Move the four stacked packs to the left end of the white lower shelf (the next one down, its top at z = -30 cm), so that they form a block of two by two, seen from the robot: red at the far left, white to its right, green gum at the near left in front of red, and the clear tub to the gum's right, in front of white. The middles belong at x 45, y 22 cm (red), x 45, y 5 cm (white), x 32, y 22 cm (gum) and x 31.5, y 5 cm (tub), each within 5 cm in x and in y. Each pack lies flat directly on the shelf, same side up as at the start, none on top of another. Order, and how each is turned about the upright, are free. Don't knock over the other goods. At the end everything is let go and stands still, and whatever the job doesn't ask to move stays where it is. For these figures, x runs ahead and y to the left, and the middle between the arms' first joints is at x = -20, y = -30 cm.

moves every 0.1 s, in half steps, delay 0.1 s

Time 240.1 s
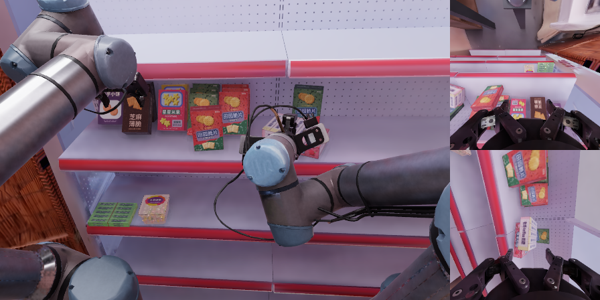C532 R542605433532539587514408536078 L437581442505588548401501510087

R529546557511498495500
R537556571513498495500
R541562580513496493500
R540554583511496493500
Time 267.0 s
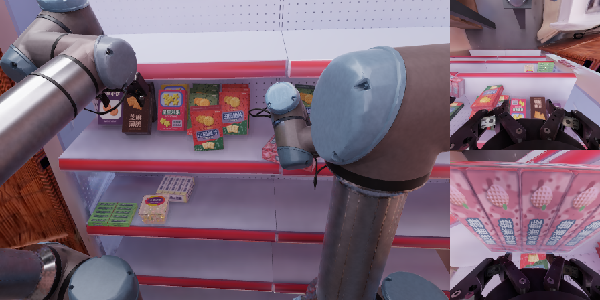C532 R560624472535568565412500547080 L437581442505588548401501510087

R480498478491488504500
R480498478491488504500
R480498478493490504500
R482498480495490503500
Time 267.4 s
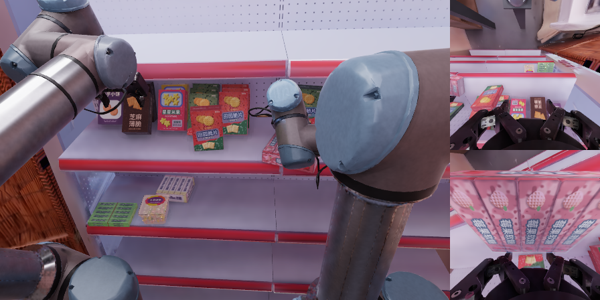C532 R557624470530571564410500543080 L437581442505588548401501510087

R485498481496492501500
R487500483496494501500
R490498486
R493496489500498500500
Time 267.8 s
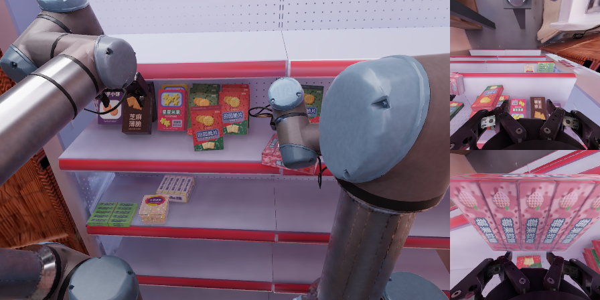C532 R556623468528572564408500540080 L437581442505588548401501510087

R495480487507498496500
R494466485515498494500
R490448459525498494500
R485434434534498495500
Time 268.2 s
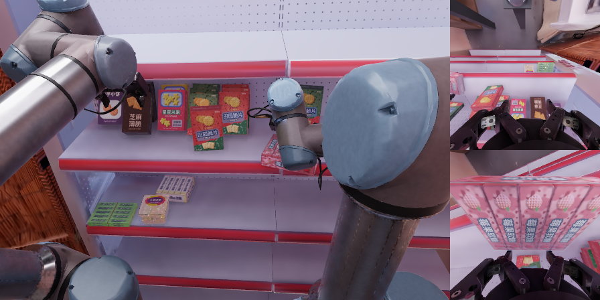C532 R555621466528569566408500539080 L437581442505588548401501510087

R477436392539502507500
R470440357544504518500
R465450340542514537500
R463458332540522552500
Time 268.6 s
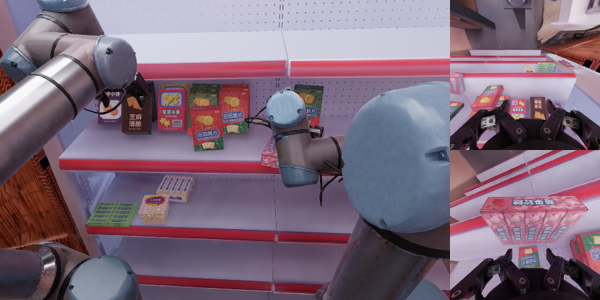C532 R552613453527558577409490540080 L437581442505588548401501510087

R468468349537530565500
R472476367533534574500
R476484389533538580500
R480492406530540583500
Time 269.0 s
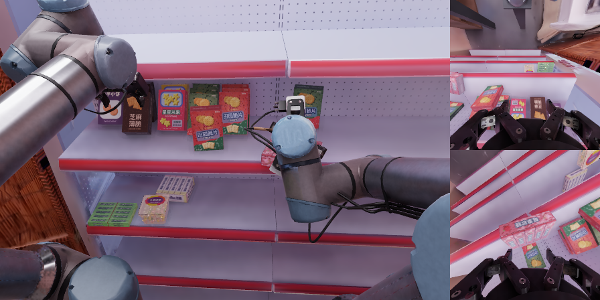C532 R547609435522552582421460546080 L437581442505588548401501510087

R484498421530542583500
R487504431530542585500
R487508441532542585500
R489514447532542585500
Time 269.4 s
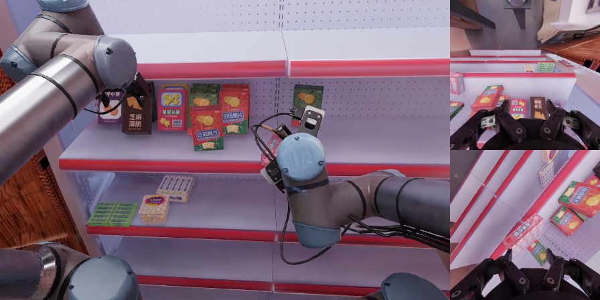C532 R545609426519549585449431551080 L437581442505588548401501510087

R490520453531538581500
R492526459530536577500
R494530467526532568500
R495532472524526560500
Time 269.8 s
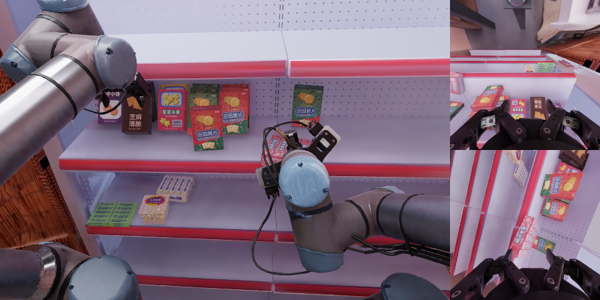C532 R544612420517544588483413546080 L437581442505588548401501510087

R497528480518520547500
R497524486515514535500
R498516490510510522500
R499510494505506513500
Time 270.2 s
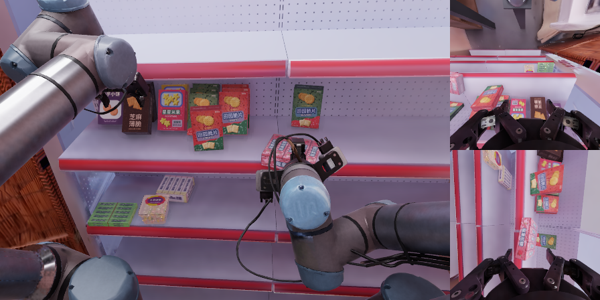C532 R544615418516540590504408540080 L437581442505588548401501510087

R499506496504504507500
hold
hold
hold
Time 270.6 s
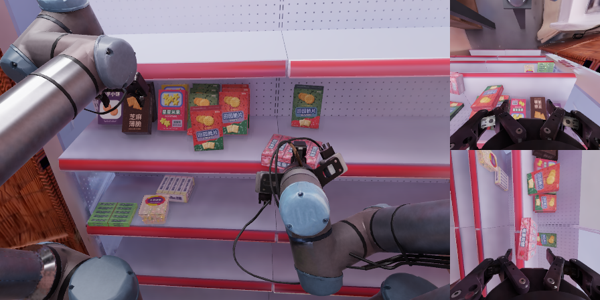C532 R543615418516539591507408539080 L437581442505588548401501510087

hold
hold
hold
hold
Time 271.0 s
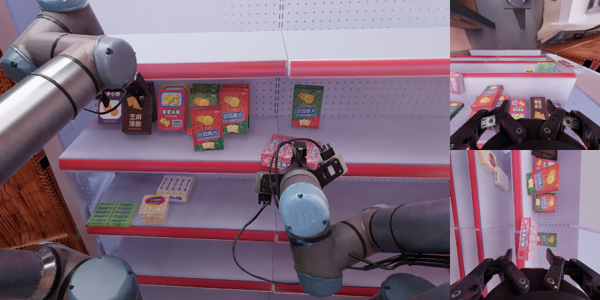C532 R543616418517539591508408538080 L437581442505588548401501510087

R501506512
R504512522502500500500
R506528546508500498500
R507540566512500497500
R509550584514500497500
R510556596516500496500
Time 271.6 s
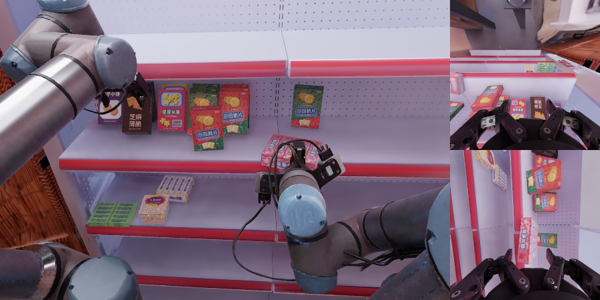C532 R544619424517536592507407535080 L437581442505588548401501510087

R512548596514500497500
R512540594512500497500
R512524588510500498500
R513514581506500499500
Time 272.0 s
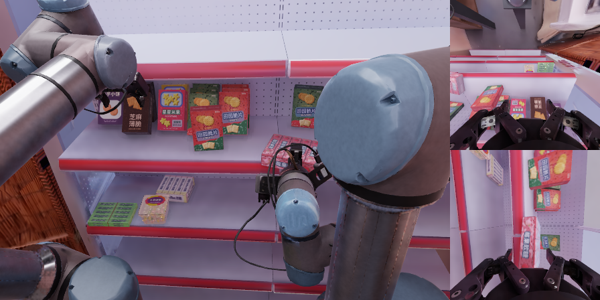C532 R545625435517531593506405531080 L437581442505588548401501510087

R512506571
R510500563
R508496546
R504492532502498500500
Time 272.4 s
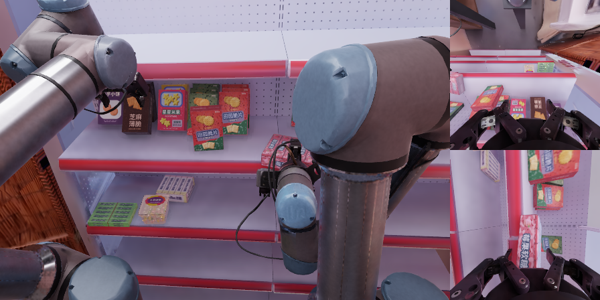C532 R547626442518530594505405529080 L437581442505588548401501510087

R502486516506498499473
R500482506508498498473
R498474499510500499460
R498468492512500499460
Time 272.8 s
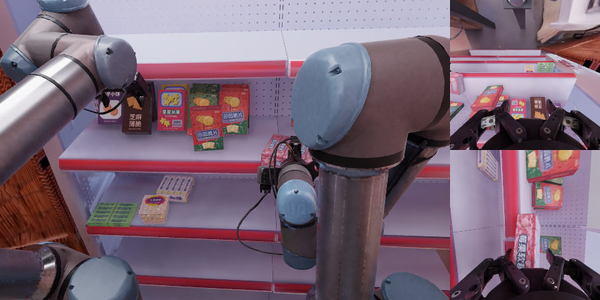C532 R547625444517528594505404528066 L437581442505588548401501510087

R497466488514500498460
R497462486514500498460
R497464488512500497460
R498468490508500498460
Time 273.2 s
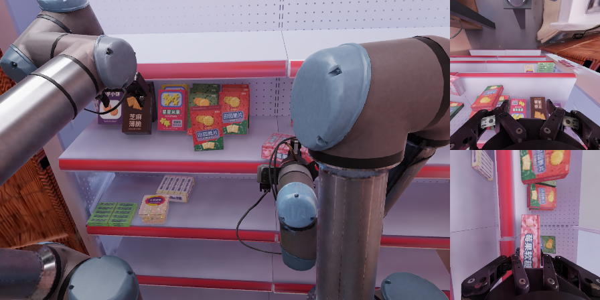C532 R547621443517523596504403523041 L437581442505588548401501510087

R498472492506500499460
R499476496504500499460
R500484498502500500460
R500488500
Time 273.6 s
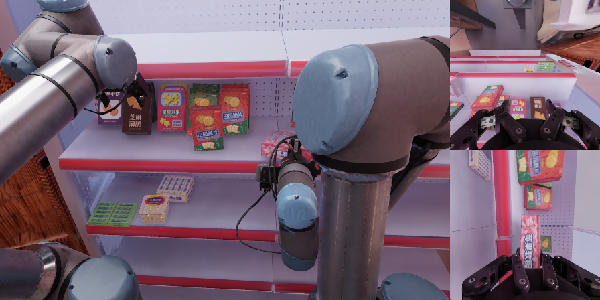C532 R546618442517521596504402521041 L437581442505588548401501510087

R500492500
R500494502
R500494502
R500494502
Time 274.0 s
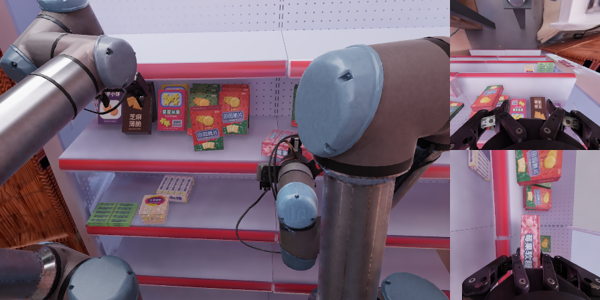C532 R546617442517521596504402521041 L437581442505588548401501510087

R500496502
R499496502
hold
hold
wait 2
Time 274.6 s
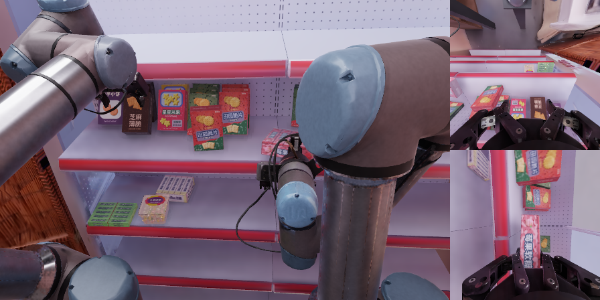C532 R546617442517521596504402520041 L437581442505588548401501510087

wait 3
R498494492
R497488486500496500490
R483468475500486500490
R471452466500478500490
R442440457498460500490
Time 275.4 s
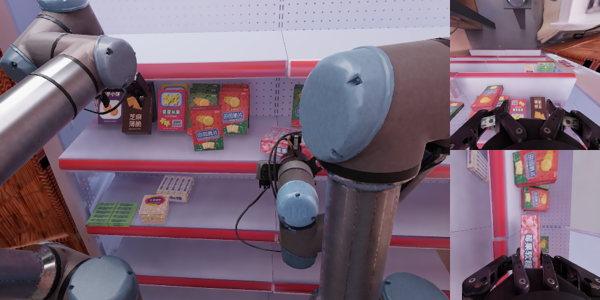C532 R545614440514520597503402520041 L437581442505588548401501510087

R415430450496446501490
R376438437494434501490
R347450426494426501490
R322478411492426502490
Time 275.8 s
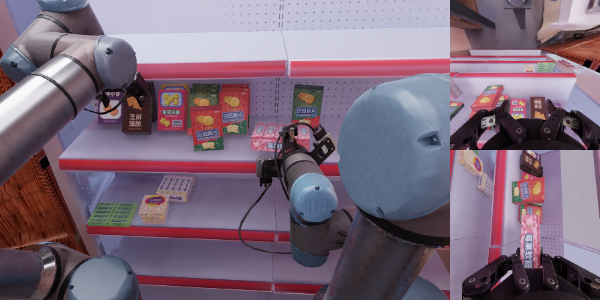C532 R534606435492521597499402521041 L437581442505588548401501510087

R307502401490428501490
R304534395486432502490
R307560390482438501490
R315582397478444502490
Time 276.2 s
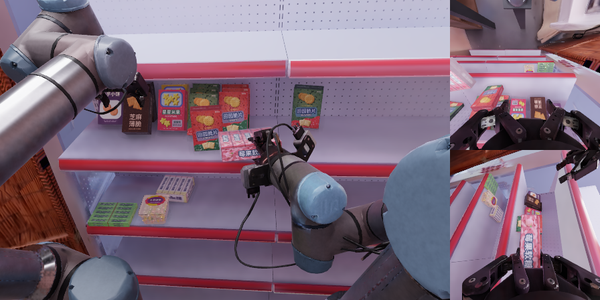C532 R511607423464526590493403525041 L437581442505588548401501510087

R321598405475448500490
R327610422475454498490
R331620438474456496490
R336626463474462494490
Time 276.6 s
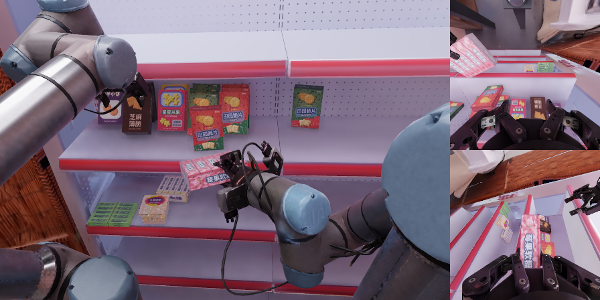C532 R489619413446534577486406532041 L437581442505588548401501510087

R338630488475466492490
R342628520479472489490
R345624546481476488490
R350620574487484491490
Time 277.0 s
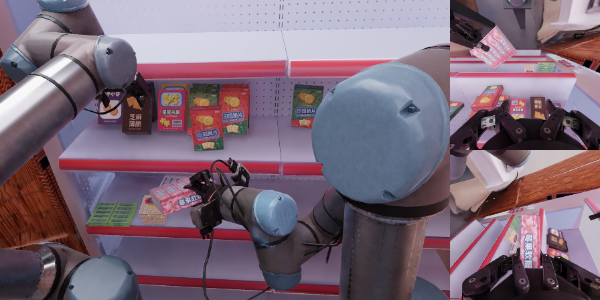C532 R470634412438544565478411539041 L437581442505588548401501510087

R352616591492490494490
R352612608500498500490
R351608621506506507490
R349606627515516517490
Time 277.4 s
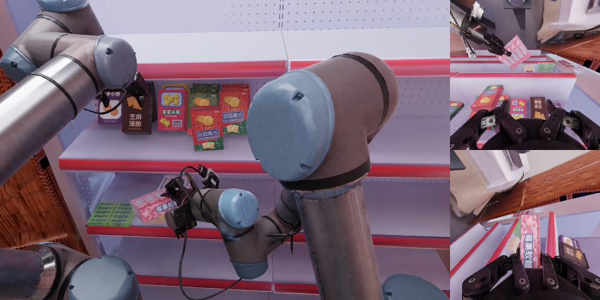C532 R454645422437547562475412541041 L437581442505588548401501510087

R346606632520522524490
R345604639528530530490
R346602642531538531490
R351598652530544529490
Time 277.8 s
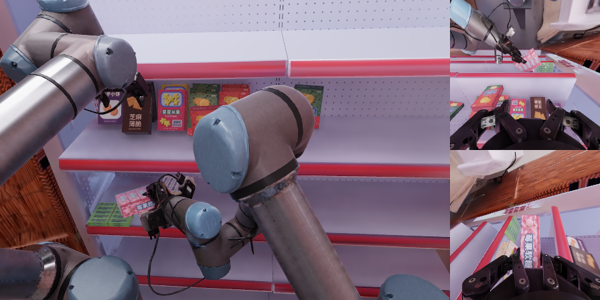C532 R433659441440535572487407534041 L437581442505588548401501510087

R357594658527548524490
R366586670516550514490
R377580680506552507490
R392574691489550497490
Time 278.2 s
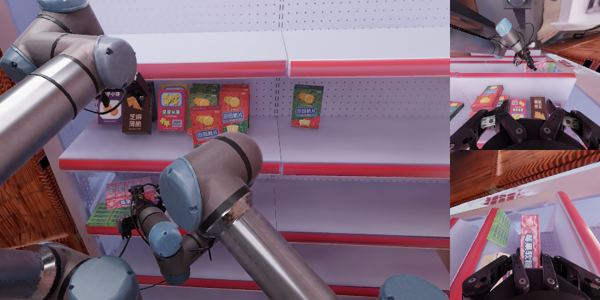C532 R416670461453522586502403526041 L437581442505588548401501510087

R404568698477548489490
R420566694465544484490
R432564687460540481490
R451564663461532483490
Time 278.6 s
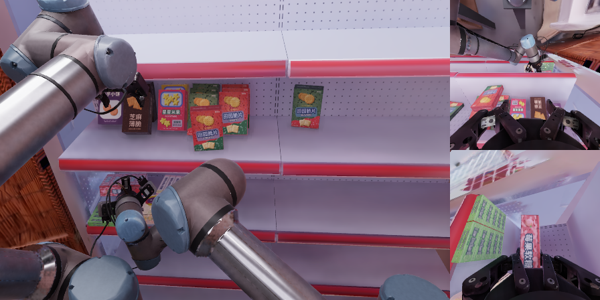C532 R404679484471533590503406535040 L437581442505588548401501510087

R463564639465526486490
R477556605473518490490
R486550576480512493490
R493538547488508493514
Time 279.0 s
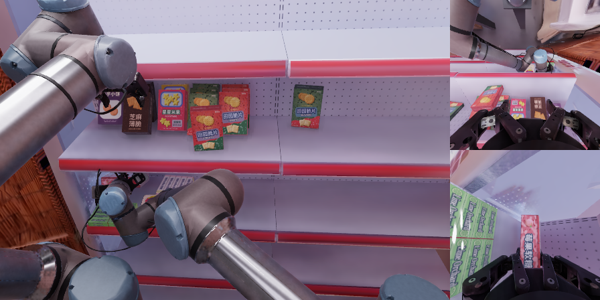C532 R399686500483546587502412547040 L437581442505588548401501510087

R498528525492504492507
R500520508494500491517
R501514498495500489517
R504512491495498487525
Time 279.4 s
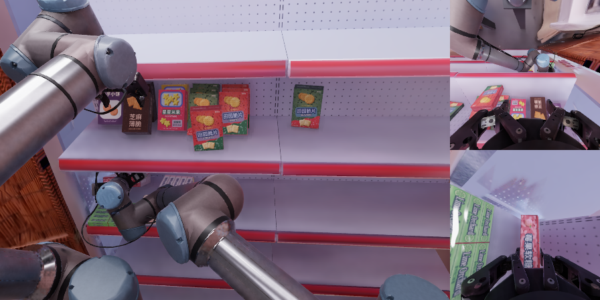C532 R398689503485550586500414550048 L437581442505588548401501510087

R503510487494498485520
R501506479495498487517
R501504473495498489516
R503504464496498491506
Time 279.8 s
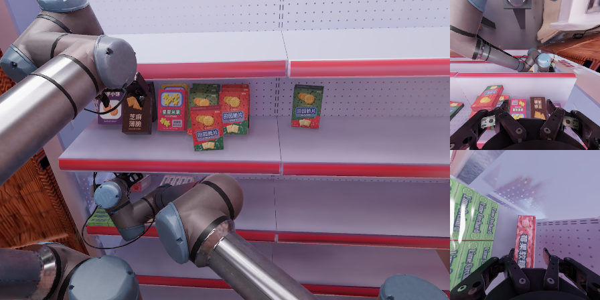C532 R399690501487552584495415552068 L437581442505588548401501510087

R502500458497498495505
R505492447
R506484436500500498500
R512474417504500499500
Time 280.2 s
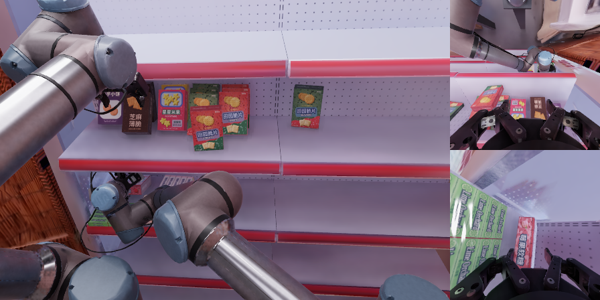C532 R399690496488553584493415553073 L437581442505588548401501510087

R515466399
R518464384506500500500
R520462375509500502500
R519466388509500502500
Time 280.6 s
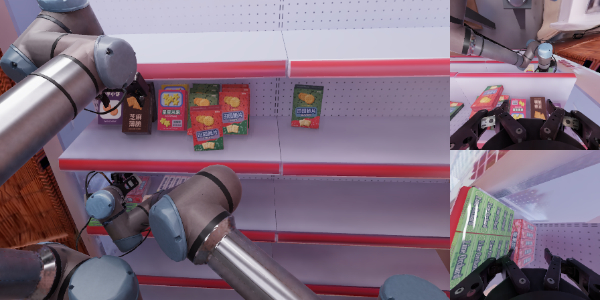C532 R400685484488551585493414551073 L437581442505588548401501510087

R516472403506500500500
R514482433
R510490458
R507496478
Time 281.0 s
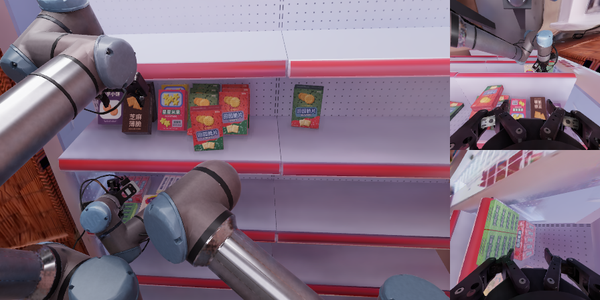C532 R402682473488549586493413548073 L437581442505588548401501510087

R505498488
R505500495
R503500497
hold
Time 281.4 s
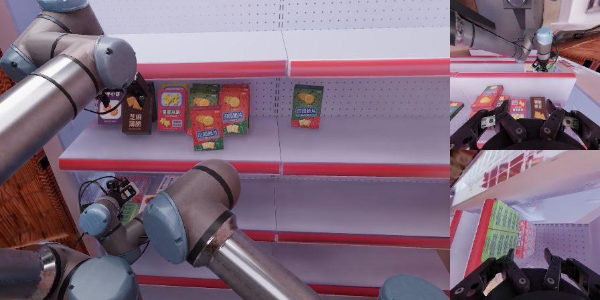C532 R402682472488549586493413548073 L437581442505588548401501510087

hold
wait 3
R507502494499500502500
R513504486495502505500
R533504467492502510500
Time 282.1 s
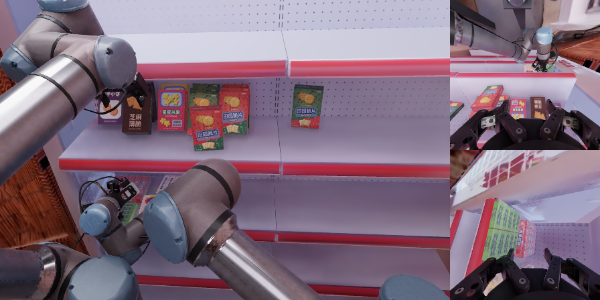C532 R403682471488549586493413549073 L437581442505588548401501510087

R549504450487502516500
R579494430487498514514
R604486416487496514514
R634474410493490506515
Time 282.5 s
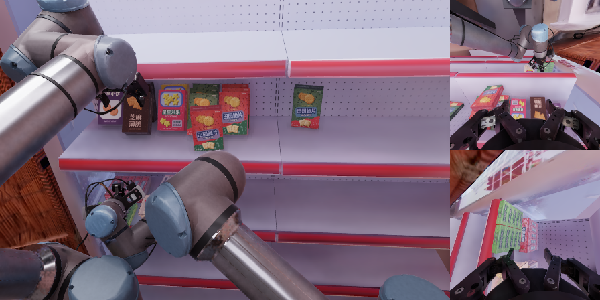C532 R409682464485553584498415553073 L437581442505588548401501510087

R656464408498486499515
R670462415500484494500
R681462423504482491500
R672466431506486490500
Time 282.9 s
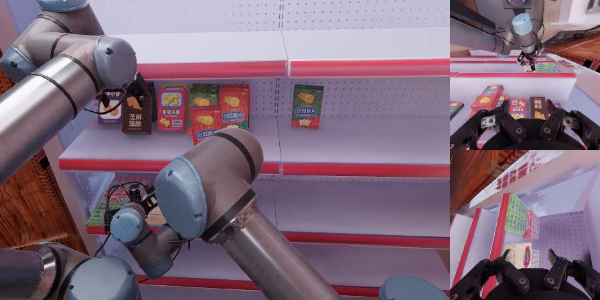C532 R428678454481554582495416554088 L437581442505588548401501510087

R662472440508488492500
R638478450509490494500
R615484458511492495500
R585488468509496496500
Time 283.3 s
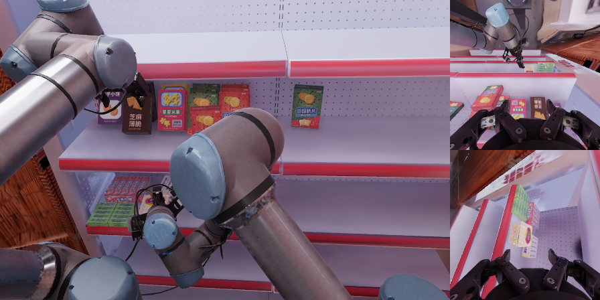C532 R446675447478552583490414551088 L437581442505588548401501510087

R560492476510496498500
R538496486506498499500
R523498492
R512500497
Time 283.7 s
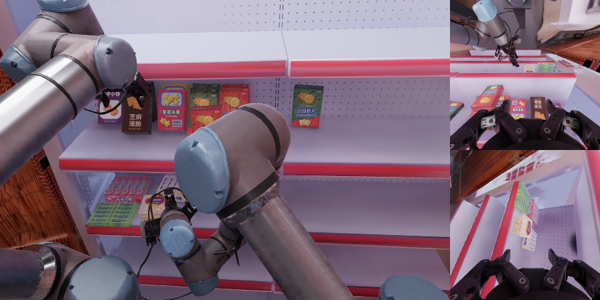C532 R453674444477549584488413548088 L437581442505588548401501510087

R506500499
hold
hold
hold
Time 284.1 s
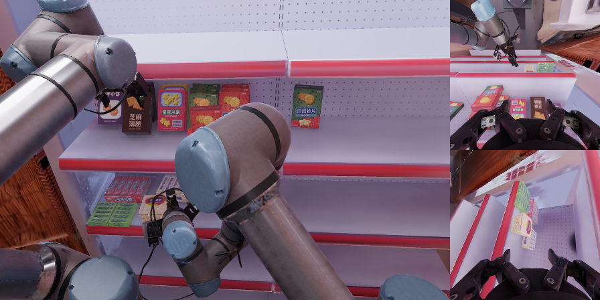C532 R454674444477549584488413547088 L437581442505588548401501510087

hold
hold
hold
hold
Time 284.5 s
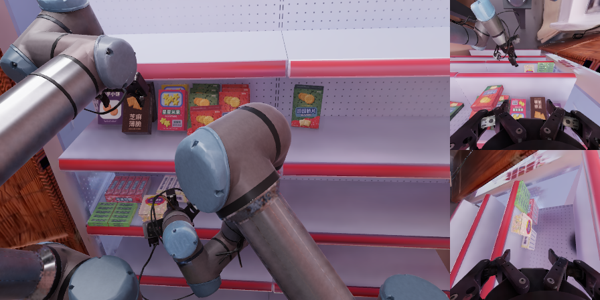C532 R454674444477549584488413547088 L437581442505588548401501510087

hold
hold
hold
hold
